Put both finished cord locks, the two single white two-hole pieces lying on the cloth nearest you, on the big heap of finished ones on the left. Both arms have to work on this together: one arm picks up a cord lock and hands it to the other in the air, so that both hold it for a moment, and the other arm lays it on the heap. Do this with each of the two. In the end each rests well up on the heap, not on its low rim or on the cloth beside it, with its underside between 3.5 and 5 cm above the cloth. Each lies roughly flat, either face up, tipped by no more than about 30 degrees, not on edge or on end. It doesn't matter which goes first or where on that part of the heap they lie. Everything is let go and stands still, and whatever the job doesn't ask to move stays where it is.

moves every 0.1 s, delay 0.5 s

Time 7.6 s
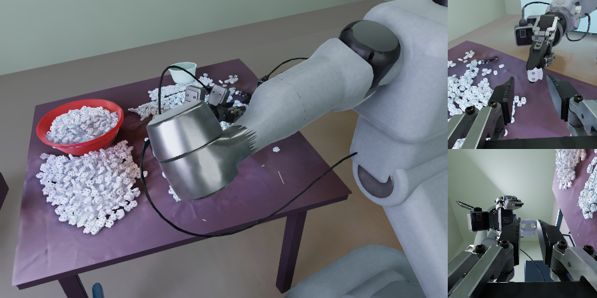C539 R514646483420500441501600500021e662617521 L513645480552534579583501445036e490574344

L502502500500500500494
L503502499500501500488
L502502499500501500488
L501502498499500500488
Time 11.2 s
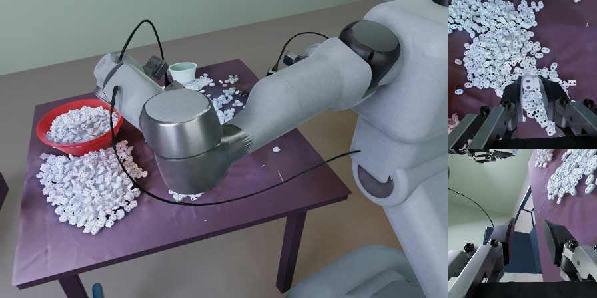C539 R530654489438529427491589544034e659595532 L465652459525587543572512432018e488572348

R515514502526484502500 L437512481480504520500
R513513501525484502500 L440512481481504519500
R512509498521486501500e485463500 L448518481485502515500
R509507498517489501500e484463499 L455523484488501511500
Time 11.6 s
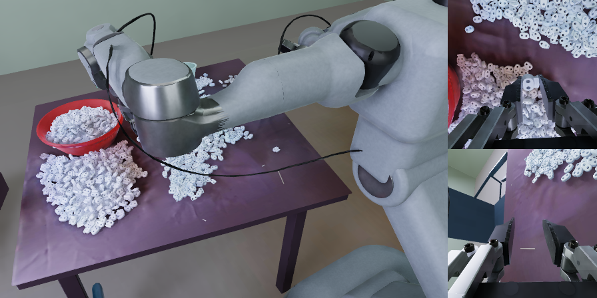C539 R535660491454556431475566571034e654582535 L436655452494599515563515424018e480568361

R511510501517490501500 L467526485493500506500
R510512501517490501500 L478526489497500502500
R509511497516489501500 L487519491
R509511497516489500500e482474495 L492512494
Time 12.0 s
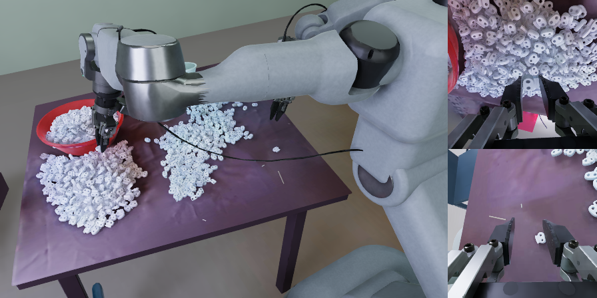C539 R540665492466577446457538582034e649569536 L411660446468594492555511417018e475564373

R508515496515490500500e477474494 L497505497
R508518495515490501500 L500503498
R504523491510493500500
R500524486504497499500e478505497
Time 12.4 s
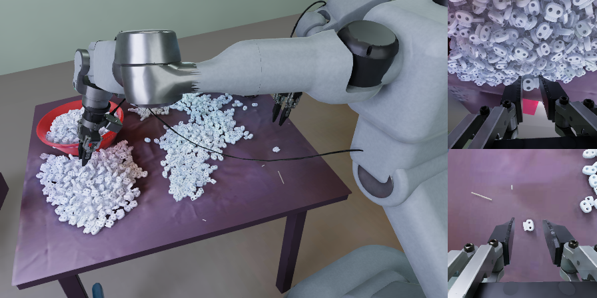C539 R543670493471588462444516582034e643559535 L401669442462592486554509416018e473565380

R498519490e482504497
R499513496
R499506501
R500503501
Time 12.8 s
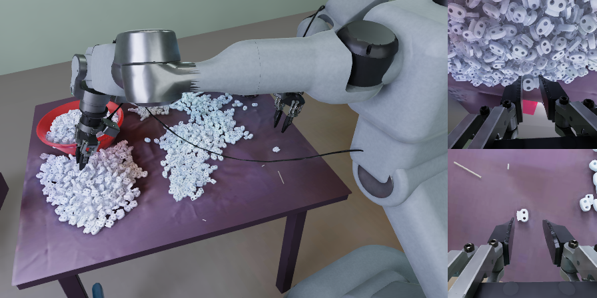C539 R545676490473594477434500576034e636554533 L400670441462592486554509416018e473565381

hold
hold
hold
hold
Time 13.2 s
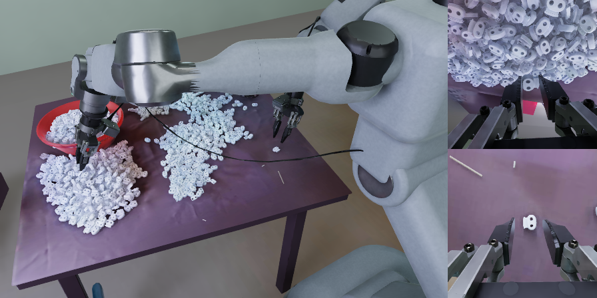C539 R544682487474594478434500575034e631555533 L400670441463592486554509416018e473565381

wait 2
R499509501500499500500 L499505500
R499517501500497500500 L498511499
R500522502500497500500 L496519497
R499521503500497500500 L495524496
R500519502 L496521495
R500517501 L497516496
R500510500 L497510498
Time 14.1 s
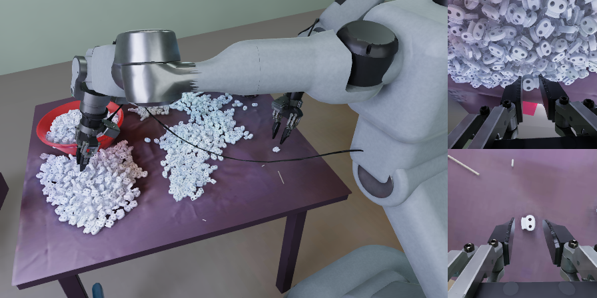C539 R544685488474594477432500574034e629557532 L400672442463592486554509416018e473566382

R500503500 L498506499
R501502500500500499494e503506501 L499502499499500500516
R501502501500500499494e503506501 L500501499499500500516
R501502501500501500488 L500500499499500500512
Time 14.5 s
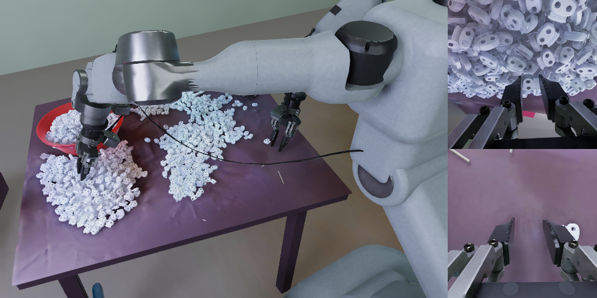C539 R543693488475594476431500572034e627561532 L398680440463592486554509416018e472568385

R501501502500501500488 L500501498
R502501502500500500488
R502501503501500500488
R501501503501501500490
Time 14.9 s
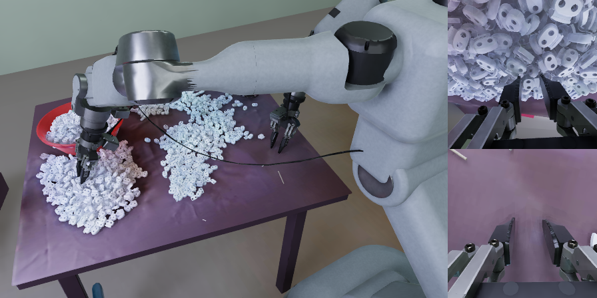C539 R543693488475594476430500572031e627563532 L397681441462592486554509416029e472568386

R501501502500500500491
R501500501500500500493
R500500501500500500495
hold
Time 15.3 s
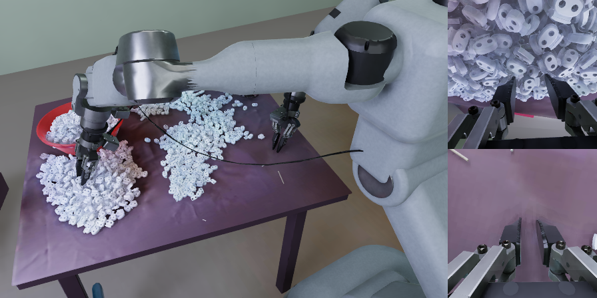C539 R543693488475594476430500572016e627564533 L398682440463592485554508416032e472568387

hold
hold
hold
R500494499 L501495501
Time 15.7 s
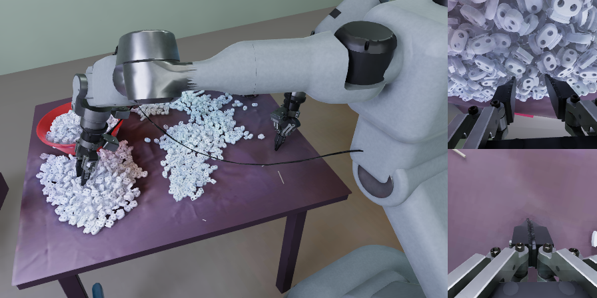C539 R544693489475594476431500572000e627564533 L398682440463592485554508416032e472568387

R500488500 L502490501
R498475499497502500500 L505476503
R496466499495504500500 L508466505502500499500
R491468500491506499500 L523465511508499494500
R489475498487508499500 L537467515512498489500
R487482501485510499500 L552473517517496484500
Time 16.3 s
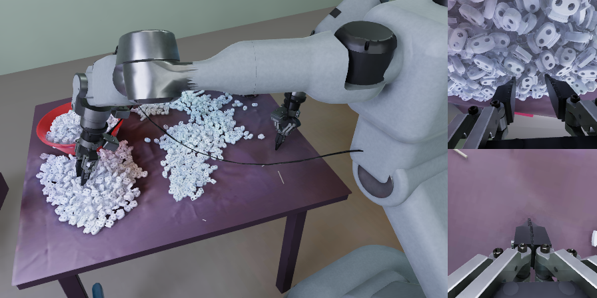C539 R544692489475594476430500572000e628562533 L398680440463591484554508416032e472567385

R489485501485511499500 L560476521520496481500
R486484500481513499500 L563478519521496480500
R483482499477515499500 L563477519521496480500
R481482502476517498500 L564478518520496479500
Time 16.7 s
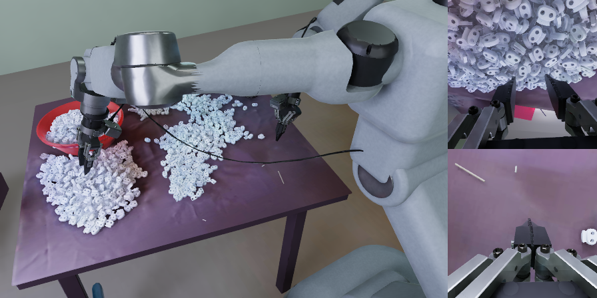C539 R542681487475591467435509576000e632559533 L405670441469594488556508417032e474566378

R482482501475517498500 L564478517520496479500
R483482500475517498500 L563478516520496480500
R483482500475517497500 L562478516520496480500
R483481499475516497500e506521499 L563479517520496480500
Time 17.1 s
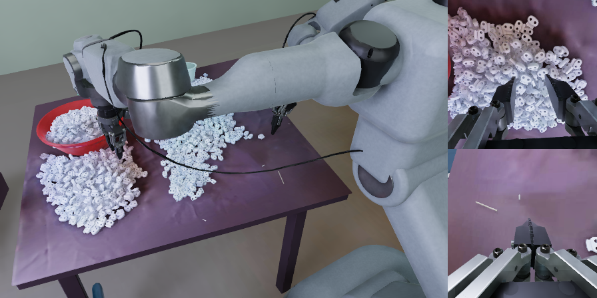C539 R537673485469578446451535580000e637565535 L433661448500599517565513425032e480568360

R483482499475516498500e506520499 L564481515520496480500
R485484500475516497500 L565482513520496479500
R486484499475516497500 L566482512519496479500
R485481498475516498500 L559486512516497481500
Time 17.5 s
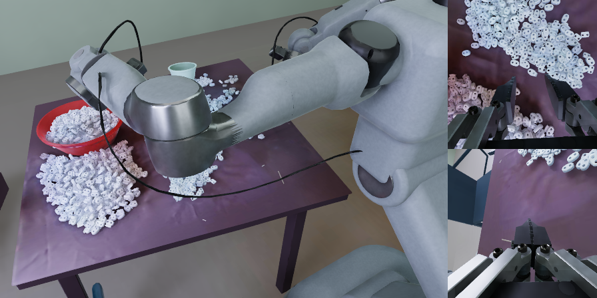C539 R530665484456557430472565570000e641575535 L459652455527585544573511433032e488572347

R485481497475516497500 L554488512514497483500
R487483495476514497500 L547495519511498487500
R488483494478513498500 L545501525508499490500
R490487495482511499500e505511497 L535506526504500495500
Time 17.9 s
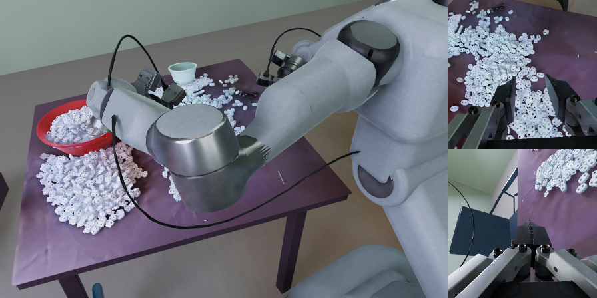C539 R523657484440531426488588547000e644584534 L484643461545558568580507441032e496575337

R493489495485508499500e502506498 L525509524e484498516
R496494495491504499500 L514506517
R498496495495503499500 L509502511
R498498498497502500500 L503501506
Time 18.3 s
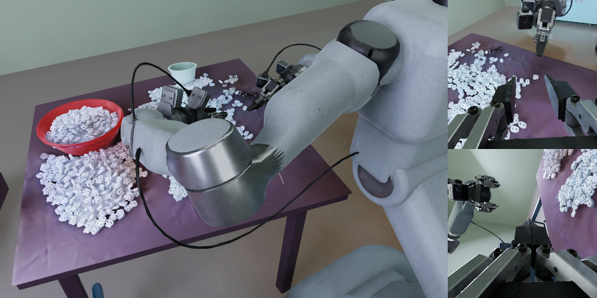C539 R517649484425509434499599516000e649592533 L503641469551536578583501444032e498576335

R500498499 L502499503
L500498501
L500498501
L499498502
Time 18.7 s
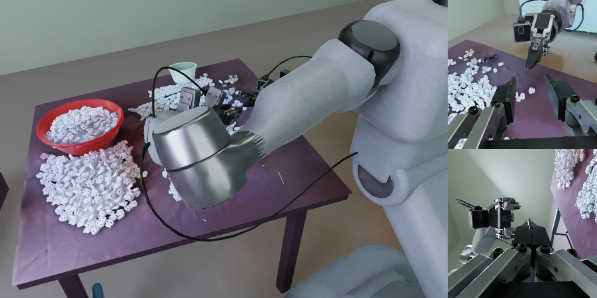C539 R514646483419501441501600501000e650595532 L510644476552535578583501444032e494575340

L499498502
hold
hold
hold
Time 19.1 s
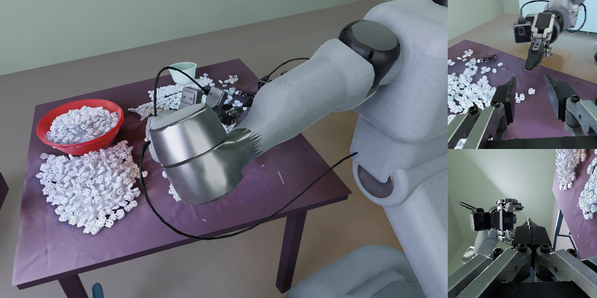C539 R514646483419500441500600500000e651595532 L510644476552535578583501444032e493575341

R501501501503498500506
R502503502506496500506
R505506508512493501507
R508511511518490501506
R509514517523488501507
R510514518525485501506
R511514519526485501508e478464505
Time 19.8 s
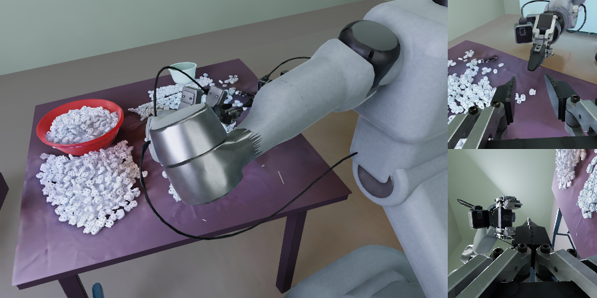C539 R515646483421502439500600504001e650594532 L510644476552535578583501444032e493575341

R510514520527485502506e478462503
R512516519527485502508
R511515520527485502505
R512515519527485501507
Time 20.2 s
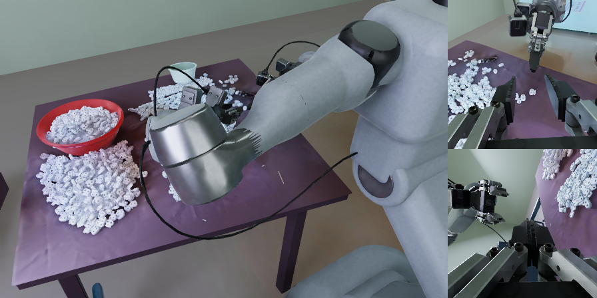C539 R520652487433521428495594533007e645586534 L510644476552535578583501444032e493575341

R510513517526485501505
R511513516526485502508
R513514515526484502506
R513513514524485501507
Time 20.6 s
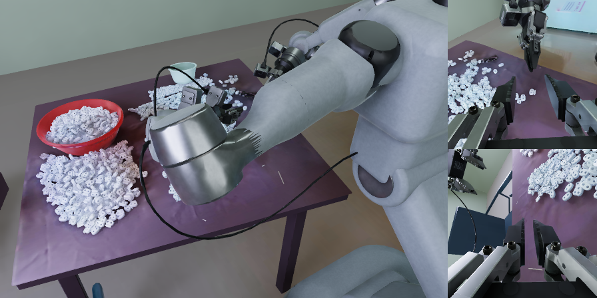C539 R525658495449548429481575563015e638573535 L510644476552535578583501444032e493575341

R511512513523485501505
R510511510520487501505
R509509507517490501500
R509511506515490500505e500492498
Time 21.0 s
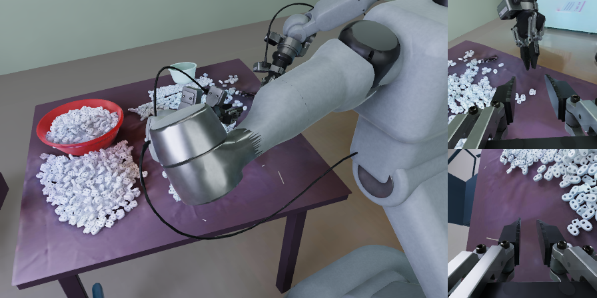C539 R529664502462572442464546581023e634561534 L510644476552535578583501444032e493575341

R508512505515490500500e499496499
R504515502515491501505
R504519498514490501500
R502523492508494500500
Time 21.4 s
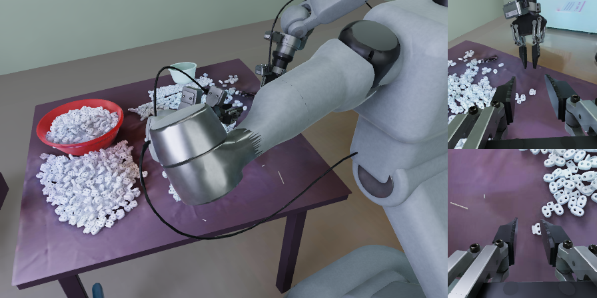C539 R533669508469586460449520584029e631553532 L510644476552535578583501444032e493575341

R498524488503498500500
R498519489e497520503
R500513492e500518503
R498504496
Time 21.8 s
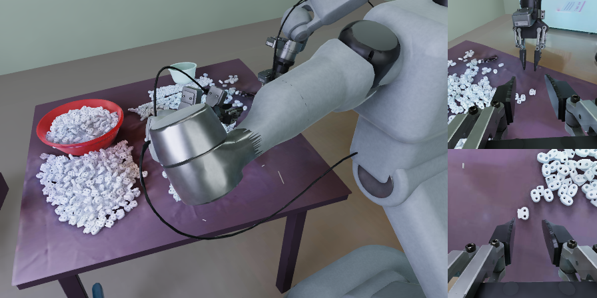C539 R535675511472593476438501578034e629552531 L510644476552535578583501444032e493575341

hold
hold
hold
hold
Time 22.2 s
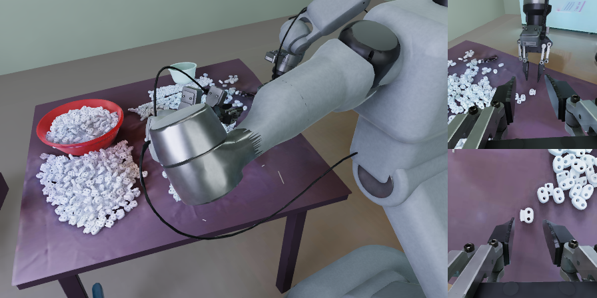C539 R534682507473594479436499577034e626555531 L510644476552535578583501444032e493575341

R499508500
R497516499
R497520497500501499500
R498520497
R499518499e500520502
R500517499e503521502
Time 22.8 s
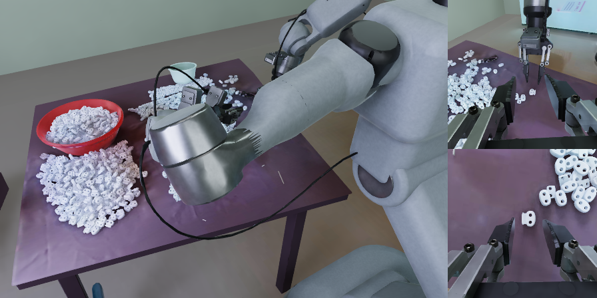C539 R534683507473594479437499577034e626558532 L510644476552535578583501444032e493575341

R499509498499500500494
R500503499499500500494
R500500500500500500488
R500500500500500500488
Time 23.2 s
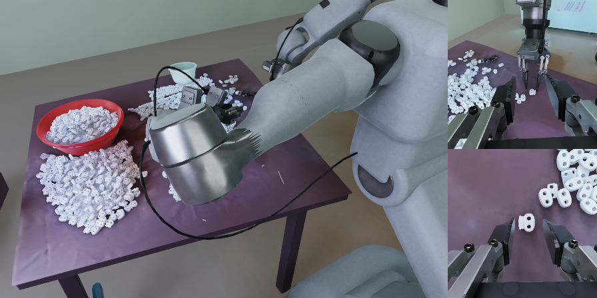C539 R533691507474594480437499578034e624563532 L510644476552535578583501444032e493575341

R500499500500500500488
R500500499500500500488
R500500499500500500490
R500500499500500500490
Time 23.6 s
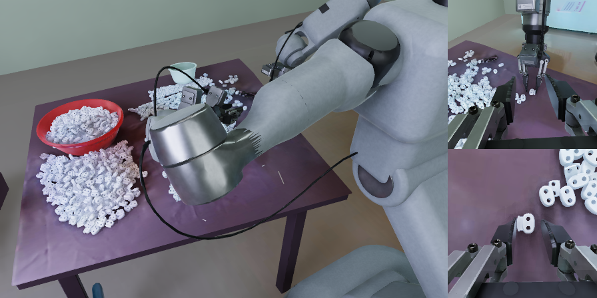C539 R532693507473594479438500578027e625566532 L510644476552535578583501444032e493575341

R500500499500500500494
R500500499500499500494
R500500499500499500506
R500501499500500500506
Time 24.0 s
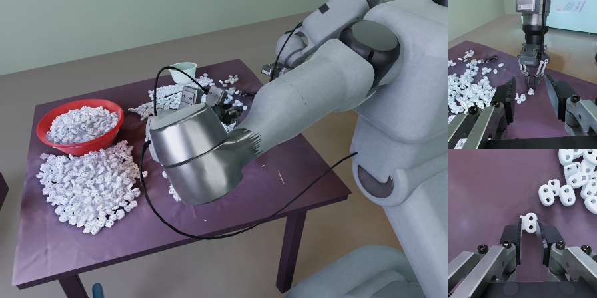C539 R532693507473594479438499578019e624566532 L510644476552535578583501444032e493575341

R500502500500500500505
R500502499
R501502499500500500488
R501501500500500500494
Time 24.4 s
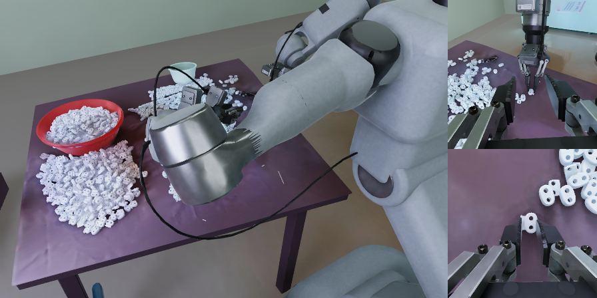C539 R532692507473594479437499578019e624566532 L510644476552535578583501444032e493575341

R501501500500500500489
R501501500500500500490
R501501500500500500494
R500501500500500500494
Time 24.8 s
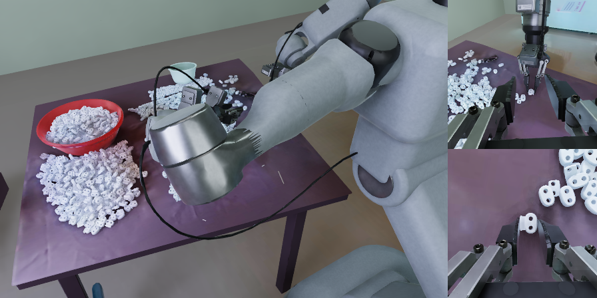C539 R532693507473594479438499578021e624566532 L510644476552535578583501444032e493575341

R500501500500500500494
R501501500500500500504
hold
hold
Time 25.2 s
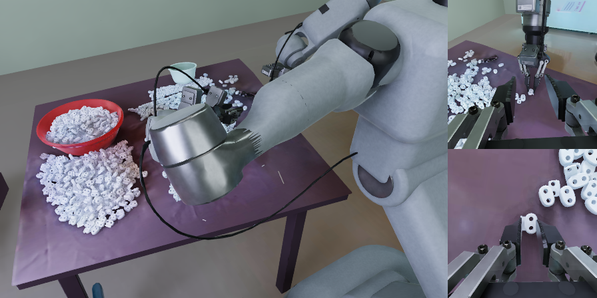C539 R532693507473594479438499578019e624566532 L510644476552535578583501444032e493575341

R500494500
R500488500
R499474498496502500500
R496463497493504500500
R492465497489507500500
R490472493485509500500
R490479494483511500500
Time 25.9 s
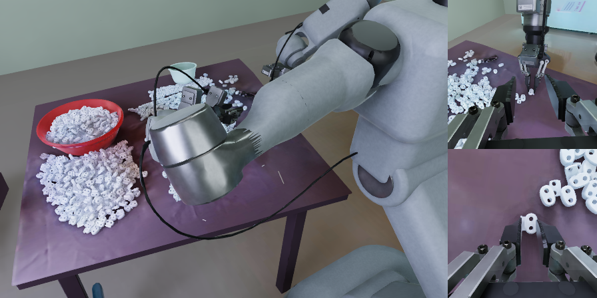C539 R533692506473594479437499578019e625565532 L510644476552535578583501444032e493575341

R489481494482512500500
R488479491478514499500
R487477490474516499500
R486477490472517499500
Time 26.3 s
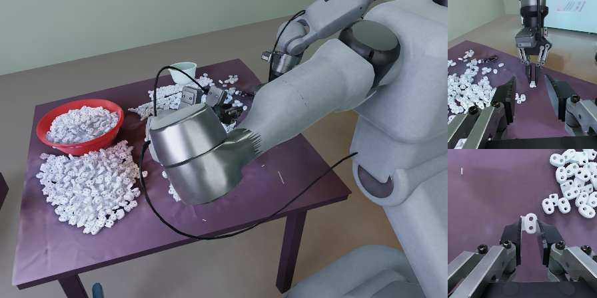C539 R532680503472590466444514582019e629563533 L510644476552535578583501444032e493575341

R487478490472518499500
R487478489472518499500
R488477488472517499500
R487477487472517499500e512519499
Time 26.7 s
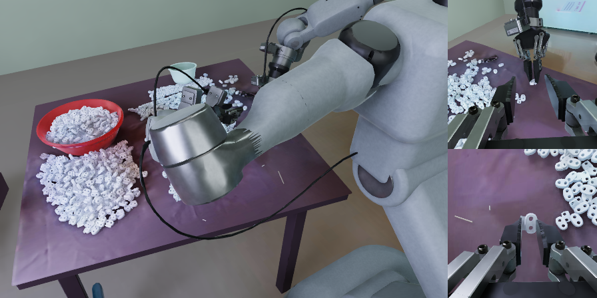C539 R528672498465576445461541582019e633570534 L510644476552535578583501444032e493575341

R487477487472517499500e512516499
R491480487473516499500
R491480486472516499500
R490478486474515499500
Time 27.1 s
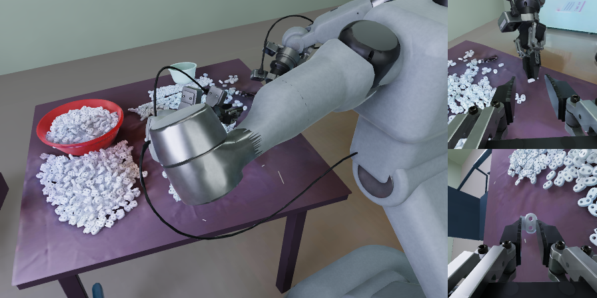C539 R523663492450551430481573566019e639580534 L510644476552535578583501444032e493575341

R491478485476513499500
R493481488480511500500e509511497
R494485490484509500500e506508498
R497491493490505500500
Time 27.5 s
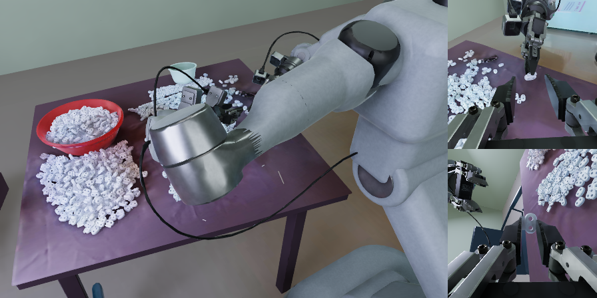C539 R519655489435526429495592538019e645588534 L510644476552535578583501444032e493575341

R499494496494503500500
R498494500497502501500
R498495501
R498496502
